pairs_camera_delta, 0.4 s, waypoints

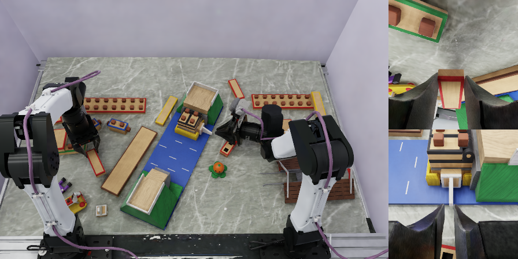R 81 4 1075, -89 -22 39, 40 -77 50, 12. L -333 68 1031, -3 55 83, 87 -39 29, 31. Camera 974, 3 -52 -85

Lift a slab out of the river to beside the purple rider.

R: position x=+0 y=+0 z=+0 grip=-1 | L: position x=-143 y=+28 z=-23 rotation rx=+1.8 ry=+13.0 rz=+21.1 grip=-31
